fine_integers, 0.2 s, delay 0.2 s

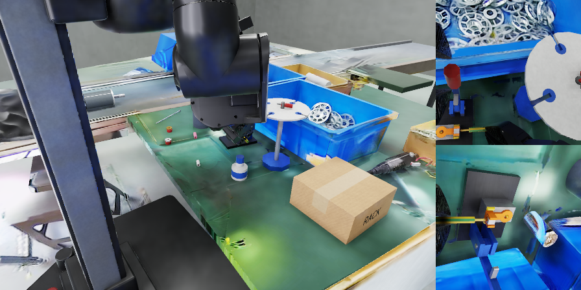R 327 13 51, 59 45 -66, 79 -19 58, 7. L 406 66 197, 22 -41 -89, -92 22 -33, 33. Camera -246 -626 523, 51 70 -50, 81 -59 0
32737,1255,5090,20023,19313,12418,684,40618,6620,19741,17829,-23988,7232,3262

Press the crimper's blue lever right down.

32885,2185,4954,20097,19403,12412,0,40975,5652,17795,17825,-23991,7201,3330
